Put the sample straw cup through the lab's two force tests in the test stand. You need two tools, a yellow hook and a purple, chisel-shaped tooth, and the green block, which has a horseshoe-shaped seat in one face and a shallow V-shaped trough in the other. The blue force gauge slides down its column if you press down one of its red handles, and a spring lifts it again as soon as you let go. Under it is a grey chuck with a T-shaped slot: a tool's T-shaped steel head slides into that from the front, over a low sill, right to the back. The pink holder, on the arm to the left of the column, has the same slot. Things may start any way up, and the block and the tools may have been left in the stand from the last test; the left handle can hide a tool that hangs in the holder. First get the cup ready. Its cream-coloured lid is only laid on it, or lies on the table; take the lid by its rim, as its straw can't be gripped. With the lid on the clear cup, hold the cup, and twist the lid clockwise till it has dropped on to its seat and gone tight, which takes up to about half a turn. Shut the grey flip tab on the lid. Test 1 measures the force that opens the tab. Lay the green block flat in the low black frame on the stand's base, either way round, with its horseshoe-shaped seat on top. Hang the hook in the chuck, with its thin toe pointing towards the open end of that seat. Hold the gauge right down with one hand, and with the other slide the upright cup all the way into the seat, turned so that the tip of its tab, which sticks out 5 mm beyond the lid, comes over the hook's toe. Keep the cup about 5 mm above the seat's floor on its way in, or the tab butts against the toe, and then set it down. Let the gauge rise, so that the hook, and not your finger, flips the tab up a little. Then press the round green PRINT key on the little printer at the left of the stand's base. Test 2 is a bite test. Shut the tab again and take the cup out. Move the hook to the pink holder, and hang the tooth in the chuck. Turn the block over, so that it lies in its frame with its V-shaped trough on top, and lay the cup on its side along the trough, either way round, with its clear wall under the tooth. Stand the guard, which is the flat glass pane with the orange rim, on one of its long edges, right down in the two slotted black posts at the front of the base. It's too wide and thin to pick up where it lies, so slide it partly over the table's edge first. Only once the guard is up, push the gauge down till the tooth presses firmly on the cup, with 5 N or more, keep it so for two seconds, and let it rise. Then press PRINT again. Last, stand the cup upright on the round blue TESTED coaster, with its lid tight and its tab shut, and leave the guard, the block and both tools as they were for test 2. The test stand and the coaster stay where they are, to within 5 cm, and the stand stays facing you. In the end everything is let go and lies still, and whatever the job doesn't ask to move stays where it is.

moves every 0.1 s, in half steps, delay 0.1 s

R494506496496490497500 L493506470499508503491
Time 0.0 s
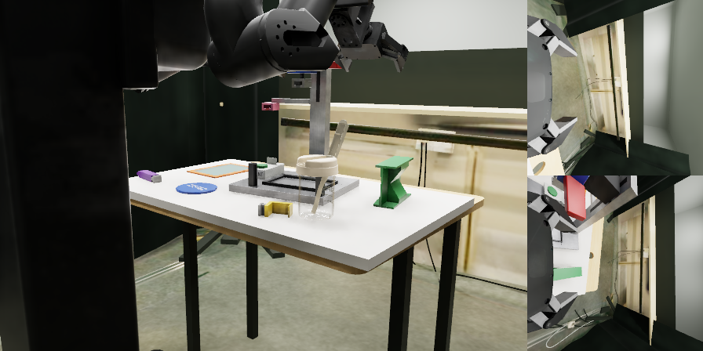C512 R561500504544558568583501445107e497493407 L511501616575528560563500422107e408498525

R489512490490480494500 L483512442495516504491
R487516486488478493500 L480518430494520505493
R488514488489478492500 L478518431495520504500e427486499
R488514488489476492500e554460437 L476518432496520506500e426482502
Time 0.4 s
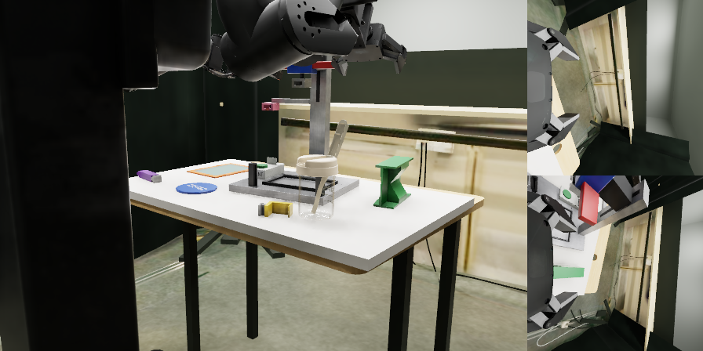C512 R559502502537561570591494458107e503489399 L508503604581531549552498415098e400497523

R487518486488478493500e558456439 L475518430497520508500
R494516483488478493500 L481516427495522504500
R489516485488476493500 L479518428495522504500
R489516485489478492500 L476518432496520506500
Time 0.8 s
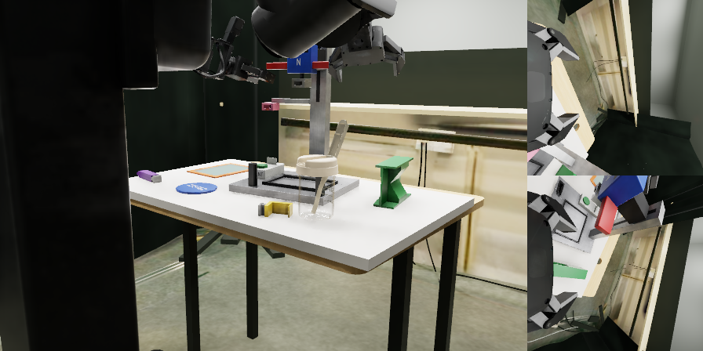C512 R556505500529564571595487473107e512482389 L505505591586535537540498409098e389494522

R487516486489478492500 L478520431495518504500
R484518485488478493500 L480522430495516503500
R485516487488478493500 L482524429495516503500
R485516487488476494500 L484530430497516499500
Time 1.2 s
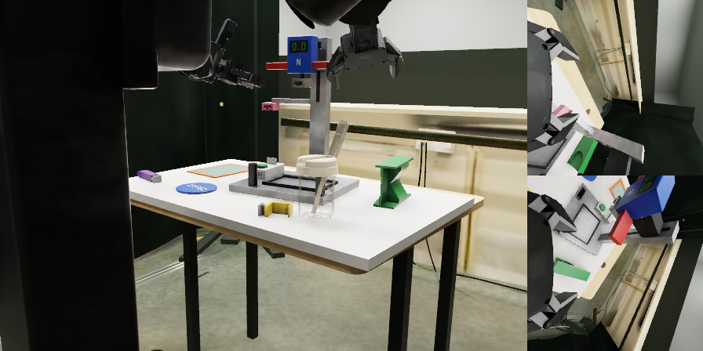C512 R554507498521568570597480490107e521473383 L501509577589538525529496404098e380491518

R485516487488476494500 L486536434499514498500
R490516487489478492500 L483544433497510499500
R488516488489478492500e546448485 L487546435498508496500
R484518485488476493500e548446488 L490550436497508495500
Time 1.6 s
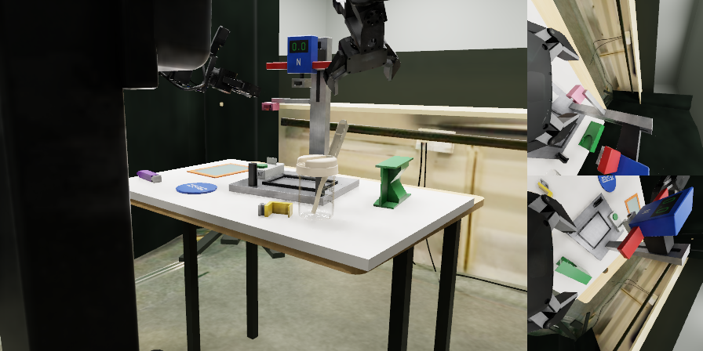C512 R551510496513573568597475508107e529464379 L498515564592536517520496402098e374487513

R487516486488476493500 L490552436497506493500
R487516486490476494500 L491552438497506493500
R487516486490476494500 L490556436497506495500
R487516486488478493500 L491554440499504494500
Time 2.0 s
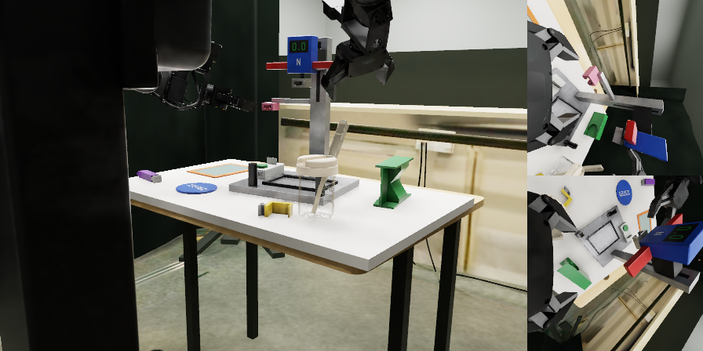C512 R548513493505577564592472527107e538454378 L497524553595530513515495401098e372486506

R488514488489478492500 L494550436499506494500
R485514487489476492500 L497548433499508494500
R486518485488476494500 L498544435499510494500
R485516487488476494500 L503540432498512496500
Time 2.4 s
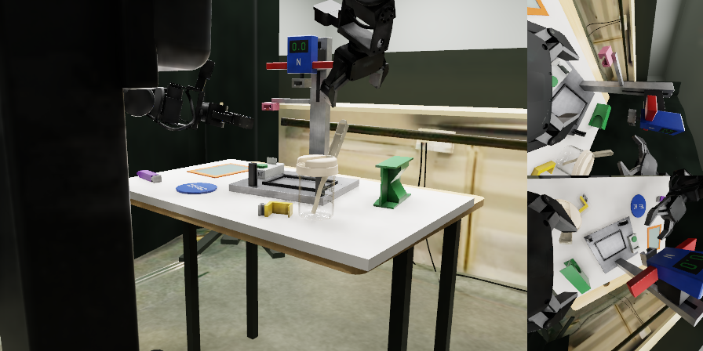C512 R545516491500582558585469544107e545447379 L496532540597524509510495401098e372486501

R487516486488478493500 L509534431501514497500
R485514487489478492500 L514526431503514496500
R486514489490476494500 L516522431504516498500
R485516487488476494500 L519518429502518499500
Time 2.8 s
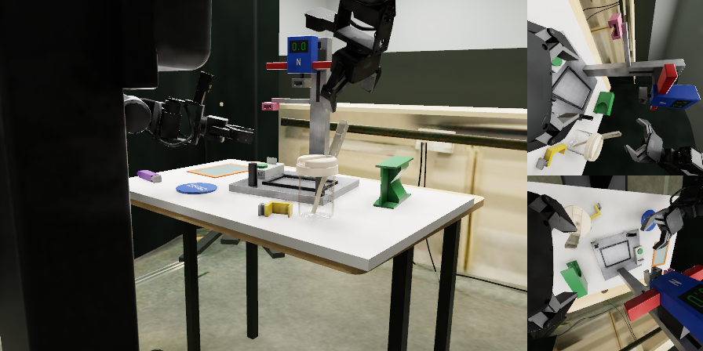C512 R542518489496586551574469559107e552440383 L498539526598522500500496400098e375487500

R487516486489476492500 L522516430504520498500
R486514489489476492500 L523518432504520500500
R485514487489476492500e506510508 L524520433504520500500
R489512490490478494500e495524498 L524520433504520500500
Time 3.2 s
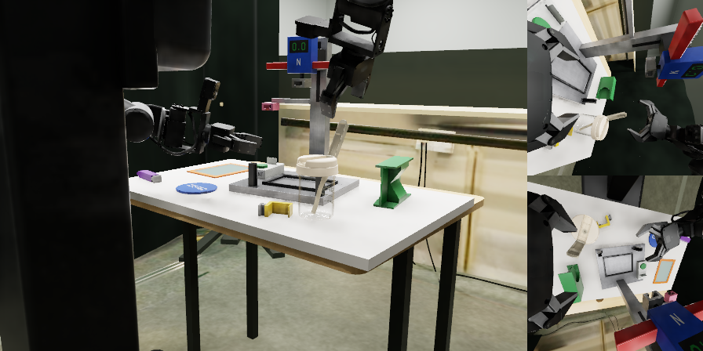C512 R539522485492591541559471575107e557436388 L503543510596522485485500401098e379490501

R485512492491480495500 L524524433505520502500e525516519
R487514491490478494500 L525526435505520502500e528516522
R484514490490478494500 L523530436505520502500
R485514492491478495500 L525530437504518503500
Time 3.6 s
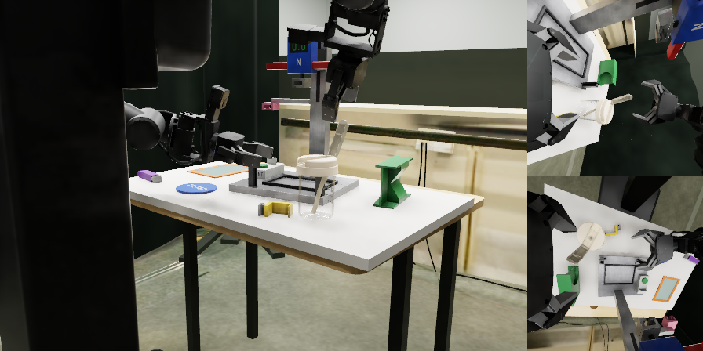C512 R537525483491594533544474586107e556441388 L507548497593524473471503404098e385493503

R485514492491478495500 L530528437502518504500
R487514491490478494500 L531526439500516504500
R484514490490476494500 L534526442499512507500e539516512
R484512490490478494500 L535526443498510510500e540514514
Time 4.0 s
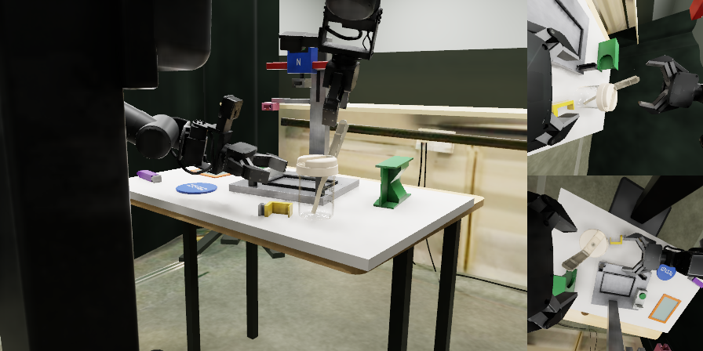C512 R534527481491596525530479593107e555445388 L512553486589527464462502408098e391495503

R487512491491482495500 L533520449499510507500
R489510496495486498500 L525512464500506504500
R489512492493480494500 L510506484
R484518485487470491500 L503504496e503502521
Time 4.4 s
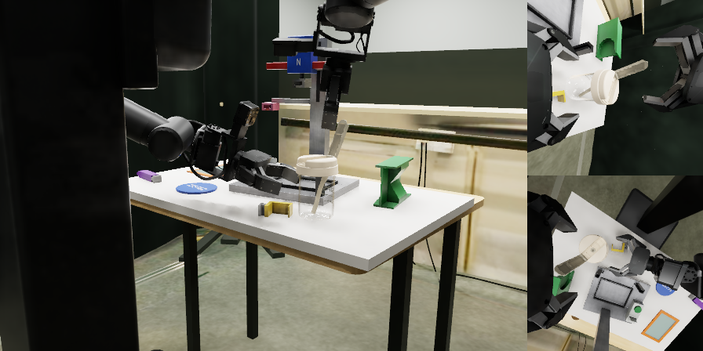C512 R532529479492598518516484597107e554449389 L518557478586531459457500410098e397497504

R485512492491480495500 Le502502528
R488510494494484496500
R489512490490478494500
R484514490490478494500
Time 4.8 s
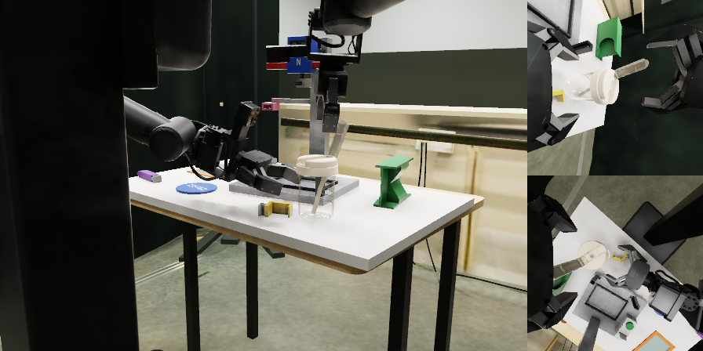C512 R530532476495599509499491600107e553453391 L518557477586531459457500410098e398498507

R492508497496488497500
R494506496496492497500 Le500500520
R495508494494488496500 Le502500523
R488510494494486496500
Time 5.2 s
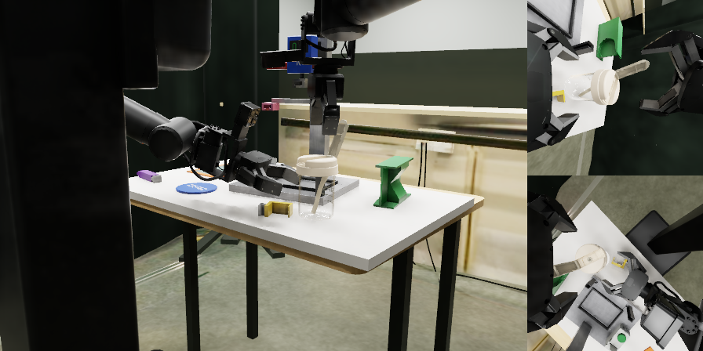C512 R528533475497600504489495599107e553456392 L518557478586531459457500410098e398498508

R491508495494486496500
R488508494495486498500
R496506497496492497500
R497504499
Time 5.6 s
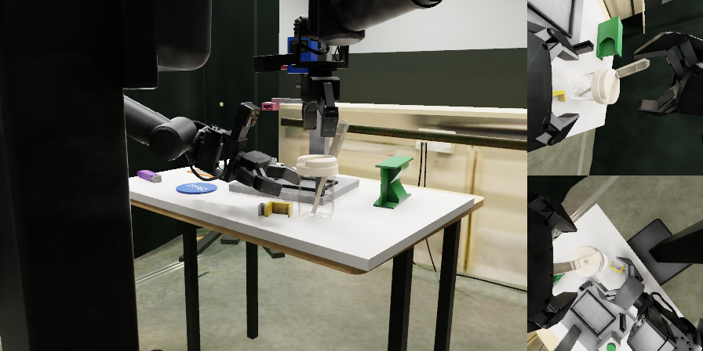C512 R526535474500600500480500598107e552459394 L518557477586531459457500410098e398498510

Le501500511
Le501500511
hold
hold
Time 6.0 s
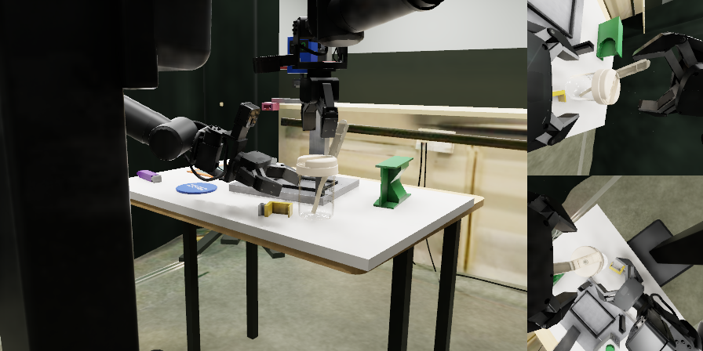C512 R526535474500600500480500598107e552460394 L518557477586531459457500410098e399498511

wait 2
R499522498 L519504493500502500500
R499540498 L533508486
R498532496 L527504487
R498526496498502501500 L519508489500504500500
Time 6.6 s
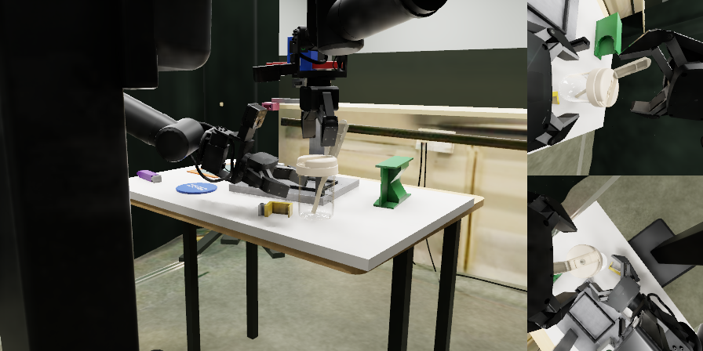C512 R526540474500600500479500598107e551461394 L522558476586531459456500410098e402499510

R499528498 L519510489e530504512
R497530499 L522506490e529504515
R497516499 L512504492
R497512499 L510504493
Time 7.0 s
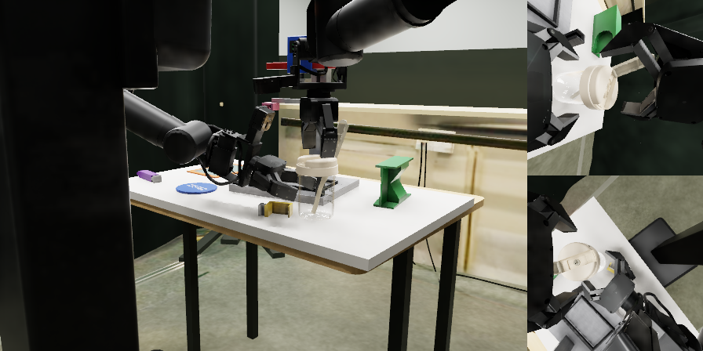C512 R526545473500600499480501598107e549464395 L526559474585531457455500411098e407499512

R500514500 L510506493
R499516498 L513504494
R497514499 L511504495e518500514
R497514499 L511504495e518500516
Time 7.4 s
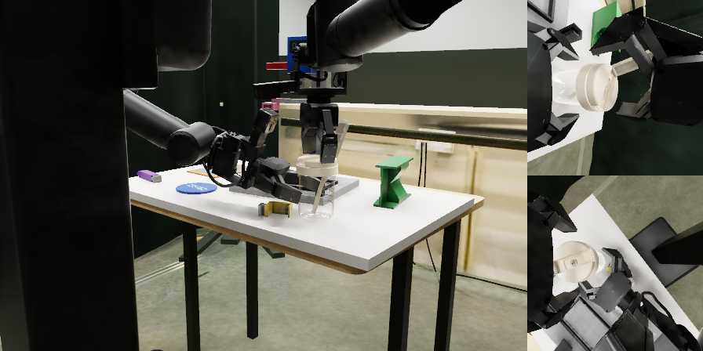C512 R527547473500600499480501598107e549465395 L528560473585531457455500411098e410500511

R497512499 L507506492
R499510498500500500462 L506504495500500500460
R498508501501500502462 L506500495500500500460
R498504501501500502470 L504502498500500500467
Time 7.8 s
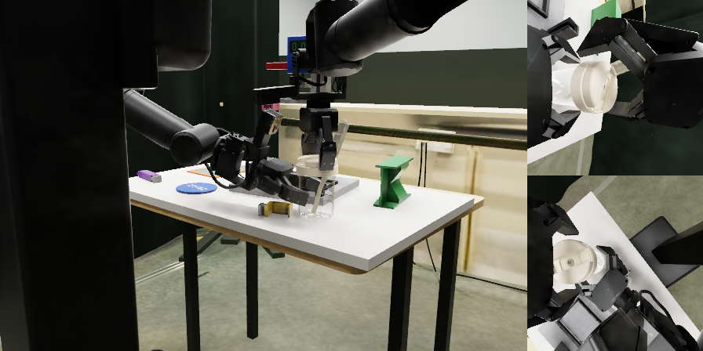C512 R526549473500600499480501598091e548465396 L529560472585531457455500411080e412500513

R498500501500500500487 L502502499500500500485e507500510
R498500501500500500487 L501502497500500500485e505500511
R497500499501502502487 L499502498500502500485
hold
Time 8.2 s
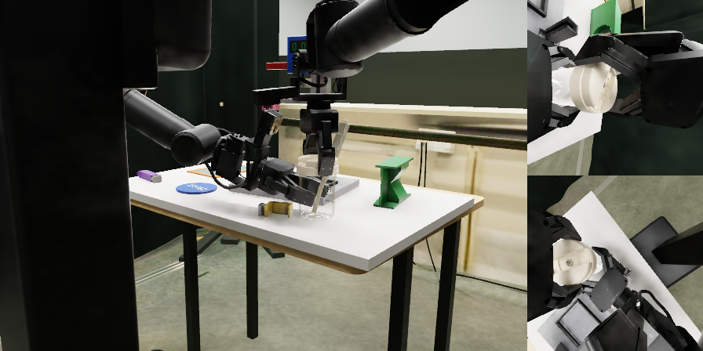C512 R527550473501600499480501598083e548466396 L530560472585531457455500411071e413500514

hold
hold
hold
R498474501503500501490 L498474501504500500490
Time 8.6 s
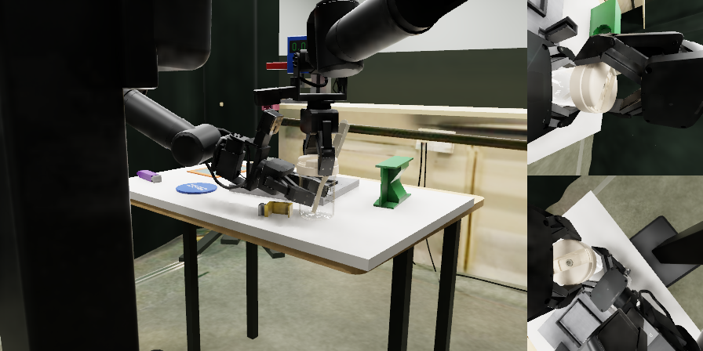C512 R527550473500600500481500598083e548465395 L530560472585531457455500411071e413500515

R498450501507500501490 L499448503507500501490
R501436502509500500490 L504424503507500497490
R503434501511500499490 L505418502509500496490
R507438506518500500490 L510426511516500497490
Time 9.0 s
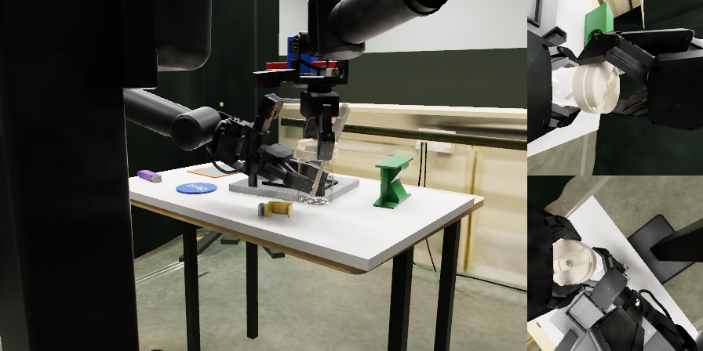C512 R526540474499600505481495598083e551458393 L529552473584535458454504411071e408499517

R511442510522500500490 L515430517523500498490
R515456513526502499490 L519442522525502497490e504496531
R516470515529502500490 L520454524527502496490e514496533
R515482513527500501490 L517468523530504497490
